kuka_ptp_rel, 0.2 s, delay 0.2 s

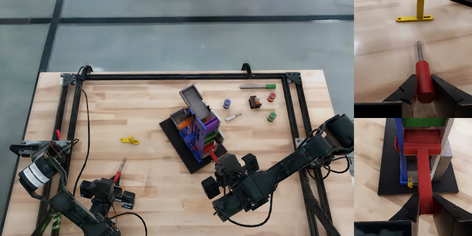R joints 29 105 67 -52 47 89, -45 -120 111, 64 36 -68, 49 -87 1, 12. L joints -49 125 59 -68 -44 -143, -67 237 24, 83 -21 -51, -24 -97 0, 14. Camera -310 11 1041, 43 1 -90, 0 -100 -1

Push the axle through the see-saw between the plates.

R: PTP_REL {A1 -0.37, A2 -0.03, A3 -0.16, A4 0.54, A5 0.08, A6 -0.99}
R: GRIP(0.0)
L: GRIP(0.0)
